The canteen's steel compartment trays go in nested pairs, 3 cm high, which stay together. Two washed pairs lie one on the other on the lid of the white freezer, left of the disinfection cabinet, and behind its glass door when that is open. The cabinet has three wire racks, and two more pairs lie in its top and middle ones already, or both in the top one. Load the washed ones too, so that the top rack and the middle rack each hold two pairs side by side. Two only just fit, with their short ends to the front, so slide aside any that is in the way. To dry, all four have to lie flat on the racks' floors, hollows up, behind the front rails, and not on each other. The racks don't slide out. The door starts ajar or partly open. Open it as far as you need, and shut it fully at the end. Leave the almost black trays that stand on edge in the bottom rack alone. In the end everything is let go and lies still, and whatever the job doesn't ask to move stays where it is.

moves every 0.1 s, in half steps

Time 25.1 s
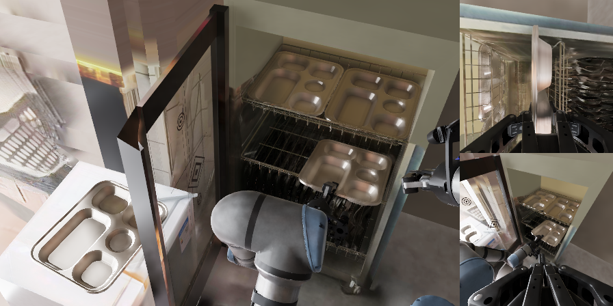C544 R587654397487567573598497520000 L585762489551520584494598481032

L587506685496504503490
L583508672494504503490
L578508659494504503490
L576516635494504503490
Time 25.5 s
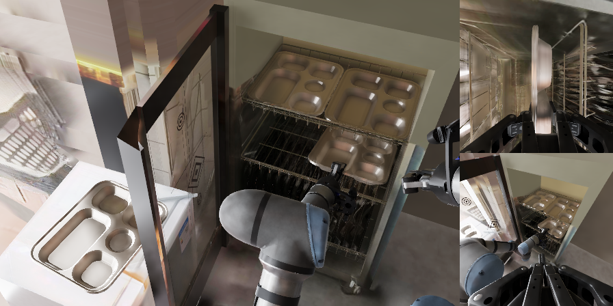C544 R587654397487567573598497520000 L595763510552522583492597479032

L572524614492502503490
L565530591491502505490
L557534572491502505490
L542534552491502505490
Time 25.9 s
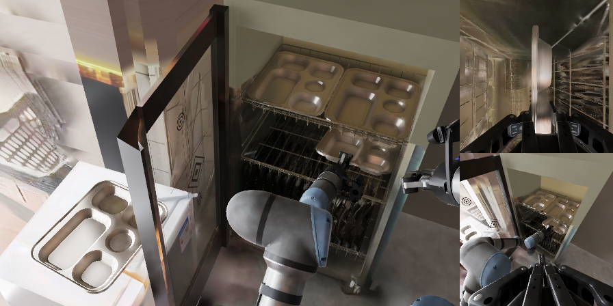C544 R587654397487567573598497520000 L603766522552526581490596476032

L530530536491502505490
L517522522494500503490
L510514513
L505508507
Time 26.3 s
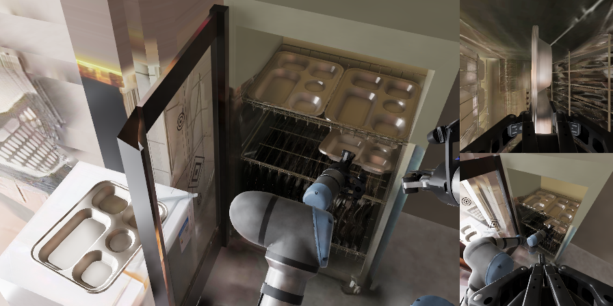C544 R587654397487567573598497520000 L605769525552529580489596473032

L503504504
hold
hold
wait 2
L504502501498500502531
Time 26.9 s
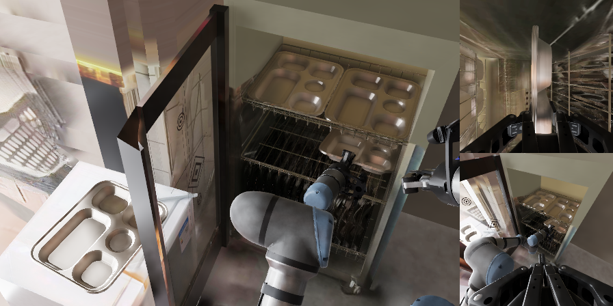C544 R587654397487567573598497520000 L606770525552529580489595473032

L506504501496500503531
L510508501491498507531
L514512502489498509531
L514514504485498510526
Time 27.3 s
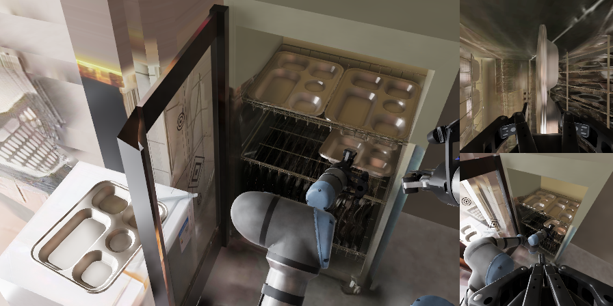C544 R587654397487567573598497520000 L607771526551533580487594470057

L514518504482498512510
L511522505478498513500
L509524505474498515500
L510526503470500516500
